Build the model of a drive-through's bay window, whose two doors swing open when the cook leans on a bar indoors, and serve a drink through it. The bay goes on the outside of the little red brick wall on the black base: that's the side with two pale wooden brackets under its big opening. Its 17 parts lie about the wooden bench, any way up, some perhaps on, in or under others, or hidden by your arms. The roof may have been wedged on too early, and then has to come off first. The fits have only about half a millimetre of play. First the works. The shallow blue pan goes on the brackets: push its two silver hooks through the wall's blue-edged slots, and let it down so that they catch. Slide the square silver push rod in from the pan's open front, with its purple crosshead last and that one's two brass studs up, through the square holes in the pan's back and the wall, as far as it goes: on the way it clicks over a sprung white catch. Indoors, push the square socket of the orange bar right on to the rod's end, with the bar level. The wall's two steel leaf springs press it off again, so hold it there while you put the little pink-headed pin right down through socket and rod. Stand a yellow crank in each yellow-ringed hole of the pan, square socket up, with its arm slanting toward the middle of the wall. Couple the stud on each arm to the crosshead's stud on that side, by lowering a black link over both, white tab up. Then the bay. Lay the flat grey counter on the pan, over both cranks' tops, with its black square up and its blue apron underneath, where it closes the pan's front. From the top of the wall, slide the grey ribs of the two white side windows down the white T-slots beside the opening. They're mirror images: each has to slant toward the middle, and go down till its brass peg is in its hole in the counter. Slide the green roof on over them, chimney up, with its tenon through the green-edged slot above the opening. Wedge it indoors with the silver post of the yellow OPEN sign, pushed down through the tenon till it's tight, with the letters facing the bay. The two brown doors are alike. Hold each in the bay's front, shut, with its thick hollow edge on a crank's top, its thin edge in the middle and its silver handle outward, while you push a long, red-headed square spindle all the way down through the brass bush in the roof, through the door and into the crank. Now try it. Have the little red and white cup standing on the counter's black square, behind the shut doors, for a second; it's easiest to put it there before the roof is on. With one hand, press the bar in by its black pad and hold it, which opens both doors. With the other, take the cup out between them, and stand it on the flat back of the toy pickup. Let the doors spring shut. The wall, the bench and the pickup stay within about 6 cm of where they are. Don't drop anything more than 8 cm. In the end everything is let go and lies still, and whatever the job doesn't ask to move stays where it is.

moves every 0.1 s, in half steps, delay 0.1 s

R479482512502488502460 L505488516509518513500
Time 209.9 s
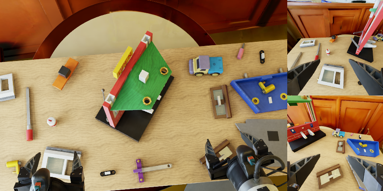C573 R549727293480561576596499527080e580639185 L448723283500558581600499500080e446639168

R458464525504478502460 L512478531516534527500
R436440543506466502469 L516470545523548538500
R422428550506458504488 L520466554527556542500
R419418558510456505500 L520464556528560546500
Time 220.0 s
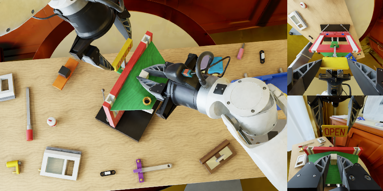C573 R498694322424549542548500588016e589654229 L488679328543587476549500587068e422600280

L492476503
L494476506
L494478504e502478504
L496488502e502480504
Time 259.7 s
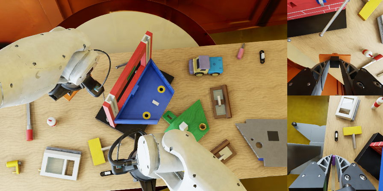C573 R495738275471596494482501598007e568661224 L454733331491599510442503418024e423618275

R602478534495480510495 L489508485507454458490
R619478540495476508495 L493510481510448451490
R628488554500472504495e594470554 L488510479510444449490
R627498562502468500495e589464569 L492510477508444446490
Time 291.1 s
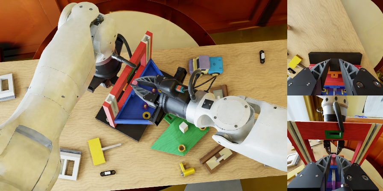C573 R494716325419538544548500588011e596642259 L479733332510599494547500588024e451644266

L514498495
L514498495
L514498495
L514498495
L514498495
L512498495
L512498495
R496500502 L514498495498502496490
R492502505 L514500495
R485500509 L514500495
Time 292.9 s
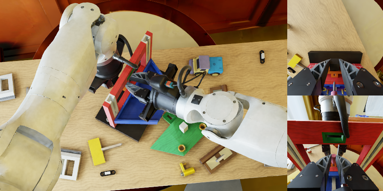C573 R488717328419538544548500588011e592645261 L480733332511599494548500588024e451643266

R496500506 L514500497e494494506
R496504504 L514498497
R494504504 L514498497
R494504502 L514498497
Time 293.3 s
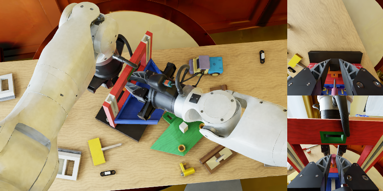C573 R488718328419539545548500587011e591645262 L480733332511599494547500588024e450643267

R496500502 L514498497
L514500497
L514500497
L514498497
L514498497
L514498497
L514498497
L514498497
R500502498 L514498497
R500504498 L514498497
R500506498 L514498497
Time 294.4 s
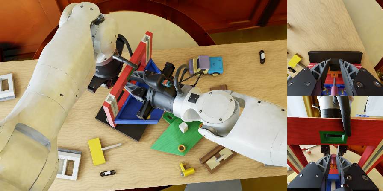C573 R487718328419538545548500588011e590645262 L480733332511599494547500588024e450643267

R500508498 L514498497
R500510498 L514498497
R500510496 L514498497
R500510496 L514498497
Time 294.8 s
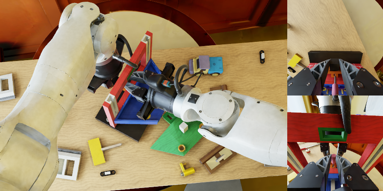C573 R487719329419538545548500588011e589646262 L480733332511599494547500588024e450643267

R500512496 L514498497
R500514498 L514498497
R500514498 L514498497
R500512498 L514498497
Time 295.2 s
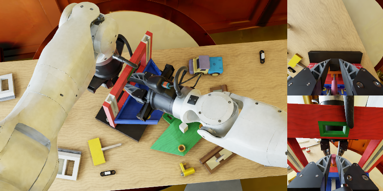C573 R487721328419538544548500588011e588647262 L480733332511599494547500588024e450643267

R500512498 L514498497
R500512498 L514498497
R500512498 L514498497
R502512498 L514498497
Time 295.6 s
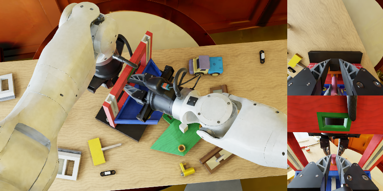C573 R487723328419538544548500588011e587647262 L480733332511599494547500588024e450643267

R502512498 L514498497
R500512498 L514498497
R500512498 L514498497
R500508500 L514498497
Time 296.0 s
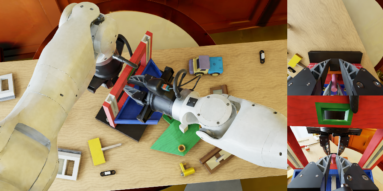C573 R487725328419538544548500588011e586648262 L480733332511599494547500588024e450643267

R502504500 L514498497
R500500500 L516498497
L516498497
L516498497
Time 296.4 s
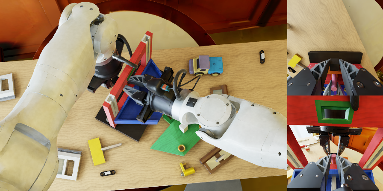C573 R487725328419538544548500588011e586648262 L480733332511599494547500588024e450643267

L516498497
L516498497
R500500500500500500514 L516498497
R500500500500500502514 L516498497
R500500500500500500510 L514498497
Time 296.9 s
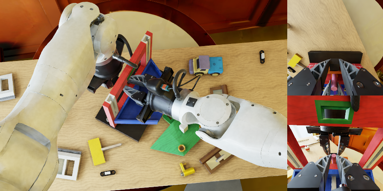C573 R487725328419538544548500588023e586648262 L480733332512599494547500588024e450643267

L514498497
L514498497
L514498497
R508498499 L510498499
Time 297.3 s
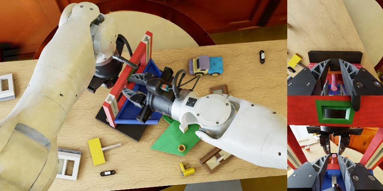C573 R487725328419538544548500588024e586648262 L480733332512599494547500588024e450643267

R512494495 L504498502
R525492488 L498500506
R533488485 L489500509502500500490
R542488481 L485498511
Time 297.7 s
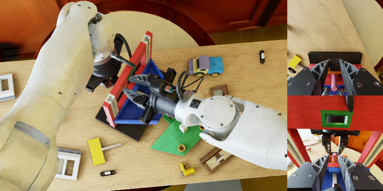C573 R489723326418538544548500588024e589647261 L479733332512599493548500588024e450642268

R546486480 L483498513
R540488481 L481500513500500502490
R533490487 L483500513
R519494493 L487498511502502502490
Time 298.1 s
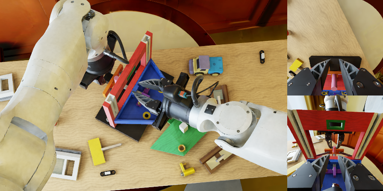C573 R497720322419538544548500588024e596643258 L474733335511599494548500588024e449641269

R510498499 L487498509
L494500506502500500514
L498500502500500500512
L502500500500500500509
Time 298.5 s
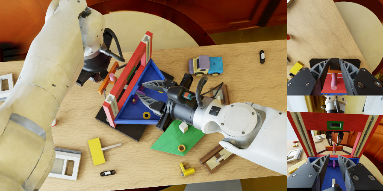C573 R498720322419538544548500588024e598642258 L473733336510599495548500588034e449640270

hold
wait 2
L502492500
L500484500
L498474500
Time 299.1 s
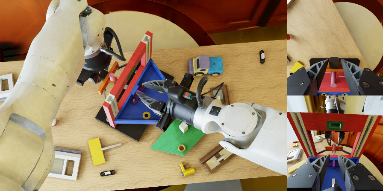C573 R498720322419538544548500588024e598642258 L473731336510599495548500588035e448640269

L496468500
L498468502
L496472502e476494500
L498486500e482492503
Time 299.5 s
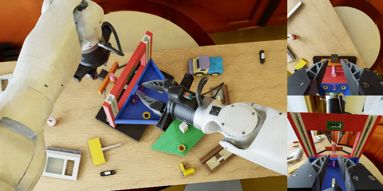C573 R498720322419538544548500588024e598642258 L473725336511599495547499588035e445640269

L494496502
L498498500
L498498502
hold
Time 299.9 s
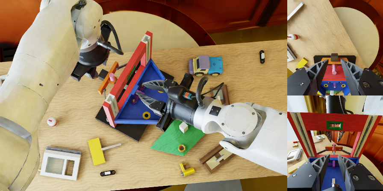C573 R498720322419538544548500588024e598642257 L472724336510599495548499588035e442640267

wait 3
R507504489482512503500 L480506476502492504500
R516506475462524503500 L458512453503486508500
R523508460446530502500 L434524423503478512515
R528506454438536501500 L423526408505474514515
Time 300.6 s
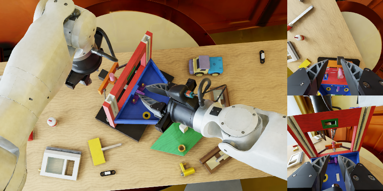C573 R501721318425548546561522576024e601641255 L464726329505600498538500592041e434644259

R530506450436538503505 L418526399505472516508
R530508446432538503505 L418526397505472516500e419504403
R532508446432540503500 L420526397507472515500e425494408
R528504450432540503500e510500469 L416526397507474517500
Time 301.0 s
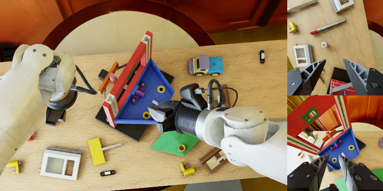C573 R507722309437568537578553534028e605638250 L447731309493600503517498599049e419646240

R530510446432540503500e505506468 L418526395505472516500
R528512444431540505500 L418526397505472516500
R535524443430540502500 L420524401505474516500
R542530453432542503500 L421522403505474514500
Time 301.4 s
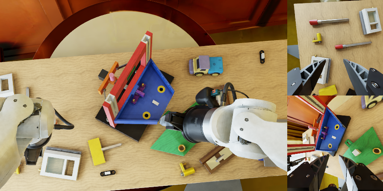C573 R514724298444582516579558479028e607639246 L429736290480598505496494600049e409643223

R548538454432544503500 L440518425503478512500
R552542454432544501500 L457514440499484508500
R552542454434544501500 L480506470502494504500
R550542456434544501500e483520485 L491502487
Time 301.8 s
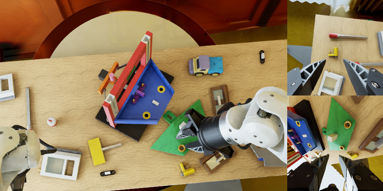C573 R524732288444582491562535430028e606640244 L420738278474596504485492599049e406640214

R549540458436542501500e477526484
R540538455438540503500
R533532462450532502500
R526526478464526501500
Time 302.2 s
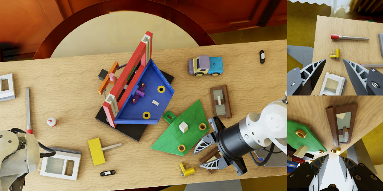C573 R534739279438574473539499408028e602644242 L420738278473596504486491599049e405640213

R511512493482514501500e475524484
R502506500e481518484 Le506506494
R488502495 Le506506494
R496502494 L504502498
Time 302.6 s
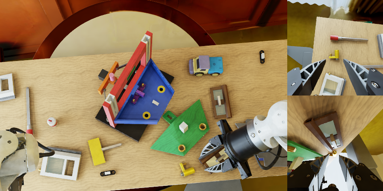C573 R536740279436571471533492406028e600646241 L419738278473596505486491599049e406640213

hold
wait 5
R492506497 L496508500
R484512495 L494518502
R479518490500498502500 L492526501
